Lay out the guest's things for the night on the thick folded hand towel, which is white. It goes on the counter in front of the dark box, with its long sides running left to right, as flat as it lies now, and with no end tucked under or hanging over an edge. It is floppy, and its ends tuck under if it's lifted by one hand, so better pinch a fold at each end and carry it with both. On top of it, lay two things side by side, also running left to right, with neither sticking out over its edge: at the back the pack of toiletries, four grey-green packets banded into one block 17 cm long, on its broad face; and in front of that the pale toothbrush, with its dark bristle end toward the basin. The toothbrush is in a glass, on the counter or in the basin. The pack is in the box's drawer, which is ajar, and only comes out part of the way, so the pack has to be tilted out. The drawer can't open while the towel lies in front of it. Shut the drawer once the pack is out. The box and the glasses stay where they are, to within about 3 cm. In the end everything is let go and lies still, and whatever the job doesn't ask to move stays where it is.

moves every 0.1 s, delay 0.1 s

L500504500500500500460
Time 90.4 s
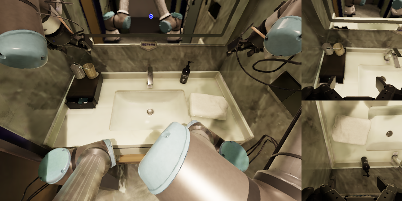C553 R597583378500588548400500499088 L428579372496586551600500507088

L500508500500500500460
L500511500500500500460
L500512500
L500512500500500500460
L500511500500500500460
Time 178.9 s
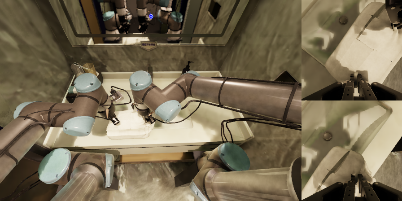C553 R497655334506600504563499422009 L456655333509599507563500422009

R485501497 L486501496
R485501497 L486501496
R486501497 L486501496
R487500497 L487501497
R488500498 L488501497
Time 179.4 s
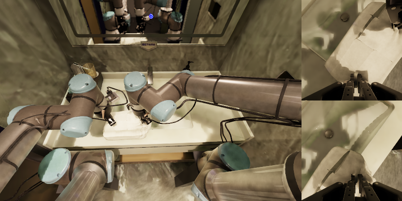C553 R493655333506600504563499422009 L452655332508599507563500423009

R489500498 L489501497
R490500498 L490501497
R490500498 L491501497
R491500498 L492501498
R492501498 L493501498
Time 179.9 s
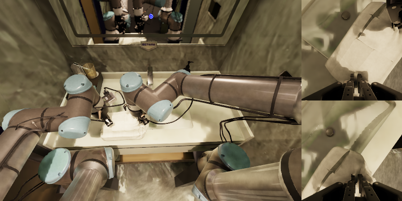C553 R490655333506600504563500422009 L449655331508599507563500423009

R493501499 L494501498
R494501499 L494500498
R494500499 L495500498
R494500499 L495500498
R495500499 L495501499
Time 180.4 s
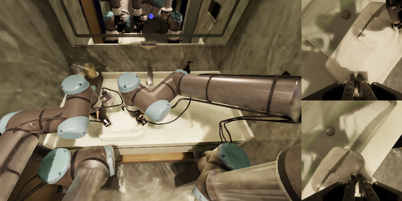C553 R488655332506600504563500422009 L447655331508599507563500423009

R495500499500499500491 L496501499
R495500499 L496501499
R495500499 L496501499
R495500499 L496500498
R495501499 L496500498
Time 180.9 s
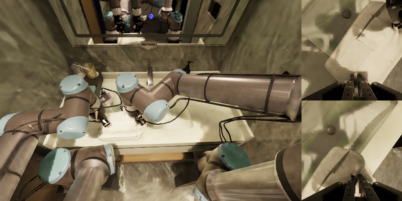C553 R486655332506600504563500423009 L445655331508599507563500423009

R495501499 L496500498
R495501499 L496500499
R496500499 L497501499
R497500499 L498501499
R498500499
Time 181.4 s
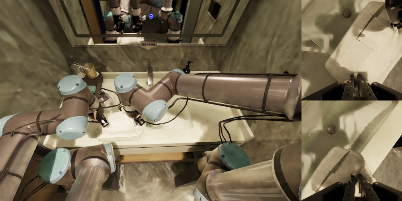C553 R485655332506600504564499423009 L444655331508599507563500423009

hold
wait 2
R498506500 L498506500
R497512501 L497512501
R496517501 L496517501
R497519500 L496518501
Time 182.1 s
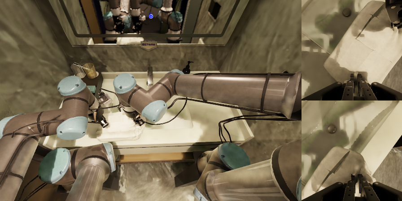C553 R484656332506600504564500423009 L444656330508599507563500423009

R496520501 L495519502
R494521503 L494520504
R493522504 L492521505
R494518503 L494517504
R494516506 L493515507
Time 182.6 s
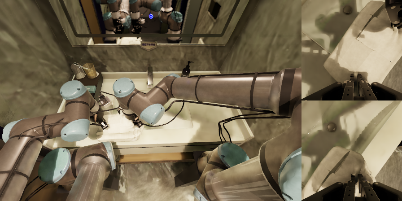C553 R482663333506600504564500423009 L442663331508599507564500423009

R493514509 L492514510
R492514513499500501491 L490513514
R492512514 L491512514
R490510516 L489510516
R489508517 L489508517
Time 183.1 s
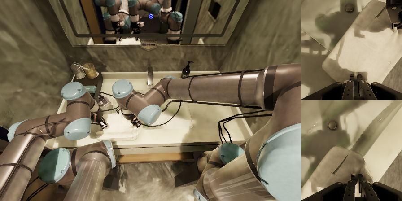C553 R480667335506600504564500423009 L440666334508599507563500423009

R488507519 L488507518
R490505517 L489505516
R489504517 L488504517499499501491
R488503518499500501491 L487502518
R487503519 L486502519
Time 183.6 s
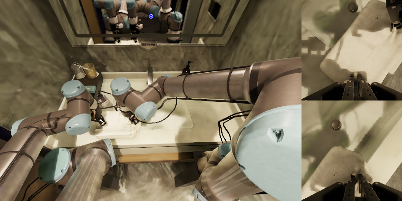C553 R477669340505600504564500423009 L436669339508599506564500423009

R488503518 L487501518
R486502517 L485501517
R485502515 L484500517
R484501514499500501491 L483500516500500501491
R486501512 L485500514
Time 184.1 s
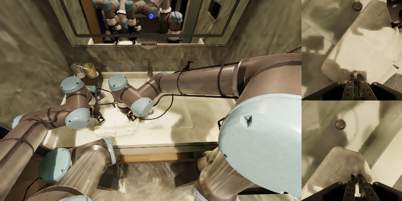C553 R473669345504600503564500423009 L432669344507600506564499423009

R486501511 L485499512
R486501510 L485499511
R486501508499500501491 L485499510
R487501507 L485499509500500502491
R487501506 L486499508
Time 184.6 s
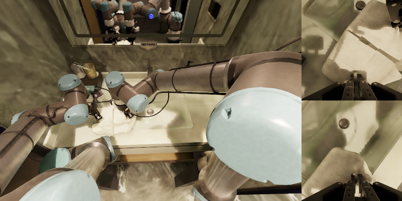C553 R469670349504600502564499423010 L428670347507600505564500423009

R489500505 L489499507
R491500504 L491499506
R492500503 L491499505
R493500502499500501491 L492499505
R493500502 L492499504
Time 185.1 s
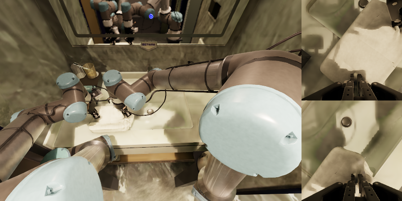C553 R466670350503600502564499423010 L425670348506600505564500423009

R493500502 L492499504
R493500502 L493499504
R494500502 L493499504
R494500501 L494499504
R495501501 L494499503
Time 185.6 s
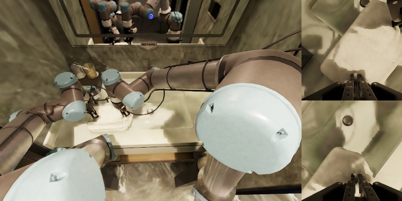C553 R464670351503600501564499423010 L423670349506600505564500423009

R496501501 L495499503
R496501501 L495499503
R496500501 L495499503
R496500501 L495499503
R496500501 L495499503
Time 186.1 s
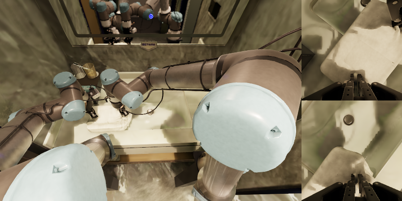C553 R462670351503600501564500423010 L422670349506600505564500423009

R496500501 L495499503
R496500501 L495499503499500500491
R496500501 L496499503
R496500501 L496499503
R497500500 L496499502
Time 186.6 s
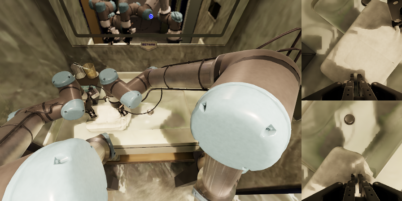C553 R461670352503600501564500423010 L420670350506600505564500423009

L497499502
L498499502
L499499502
L499499501
L499499501
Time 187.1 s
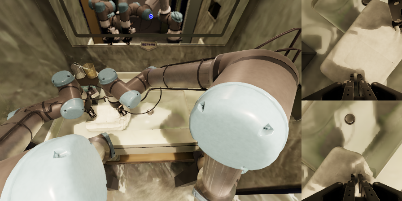C553 R460670352503600501564499423010 L420670350506600504564499423009

hold
hold
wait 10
R506501503 L506500502
R512501505 L511500505
R517501507 L517500507
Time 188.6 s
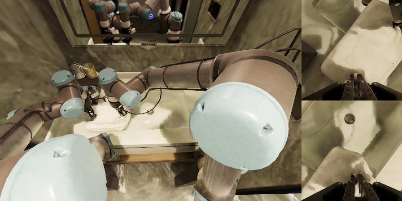C553 R461670352503600501564499423010 L420669350506600504564499423009

R518500508 L518500508
R517499512500500501491 L517500511
R515499514 L516500514
R514499517 L514500516
R511499515 L511500514
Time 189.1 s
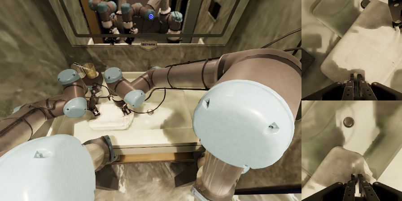C553 R466670354502600501564499423010 L425670353506600504564499423009

R507499515500499501491 L508500514
R505499515 L505500514501499501491
R503499515 L503500514
R501499515 L502499514
R500499515500499500491 L501499513
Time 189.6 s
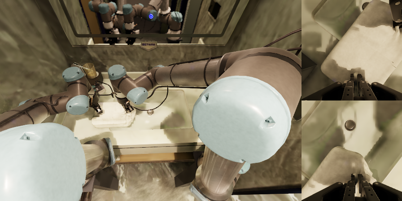C553 R468670359502600501564499423010 L427670357505600504565500424009

R500500514 L501499512500499500491
R500500512 L501499510
R500500511 L501500509
R500500511500499500491 L501500509
R500500510 L501500508
